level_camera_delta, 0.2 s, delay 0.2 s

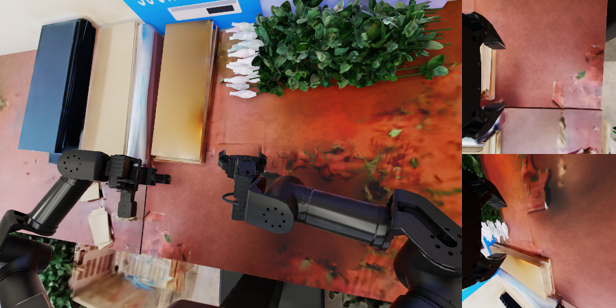R -191 733 110, -25 82 52, -94 -34 7, 99. L -519 795 33, -1 100 -8, -100 -1 5, 107. Camera 875, -29 95 14, 96 29 0

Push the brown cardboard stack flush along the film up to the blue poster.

R500500500500500500509 L500496490499501500501
